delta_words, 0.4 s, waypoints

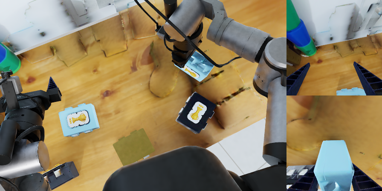R 157 941 303, 9 99 -8, 59 1 81, 58. L -322 784 181, -17 58 80, 98 1 20, 103. Camera 1016, 0 98 18, 100 0 0

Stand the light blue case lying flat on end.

R right 8 down 28 away 3 tipnear 2 cw 1 tipright 3 close 22
